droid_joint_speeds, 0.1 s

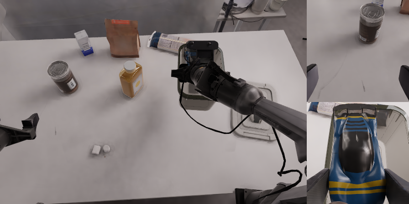R joints 50 95 -65 -41 42 67, 392 -161 185, 65 -10 -75, -14 -99 1, 64. L joints 44 54 -29 -62 46 83, 262 365 202, 82 -5 -57, -6 -100 0, 98. Camera -1 9 739, 47 -4 -88, -8 -100 0

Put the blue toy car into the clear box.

[-0.19, -0.07, 0.10, 0.10, -0.11, -0.18, 0.77, 0.00, 0.00, 0.00, 0.00, 0.00, 0.00, 0.01]
